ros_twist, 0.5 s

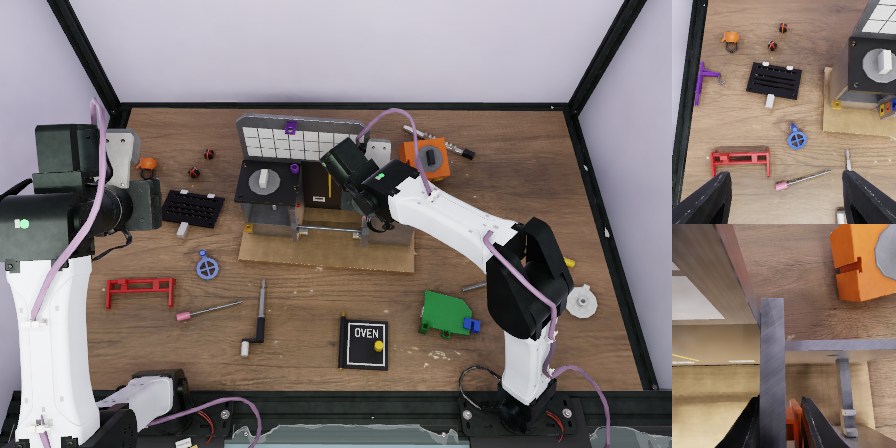R 392 -47 151, 62 -9 -78, -11 -99 3, 17. L 236 311 353, 63 -1 -78, 1 -100 2, 57. Camera -178 25 979, 51 -1 -86, 0 -100 1

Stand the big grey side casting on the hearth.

right_twist: {linear: {x: -0.009, y: 0.001, z: 0.017}, angular: {x: 0.00, y: -0.02, z: 0.00}}
right_gripper: {position: 0.053}
left_twist: {linear: {x: 0.038, y: 0.027, z: -0.175}, angular: {x: 0.00, y: -0.24, z: -0.10}}
left_gripper: {position: 0.042}
